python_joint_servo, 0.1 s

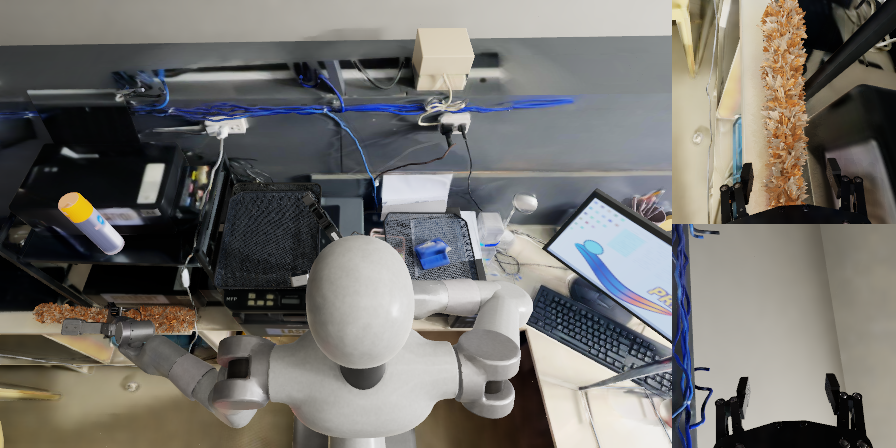R joints 51 25 -77 -129 -87 46 18, 343 113 583, 59 57 57, -66 -7 75, 69. L joints 1 20 -56 -75 -54 26 29, 247 788 82, 33 73 -60, 90 -5 44, 70. Camera -165 36 1277, 54 2 -84, 1 -100 -2
right.servo_j([0.886, 0.435, -1.339, -2.249, -1.512, 0.810, 0.306])
right.gripper.move(0.069)
left.servo_j([0.018, 0.344, -0.975, -1.307, -0.948, 0.459, 0.502])
left.gripper.move(0.070)

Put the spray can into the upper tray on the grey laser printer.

right.gripper.move(0.070)
left.servo_j([0.022, 0.345, -0.977, -1.306, -0.950, 0.459, 0.501])
left.gripper.move(0.071)
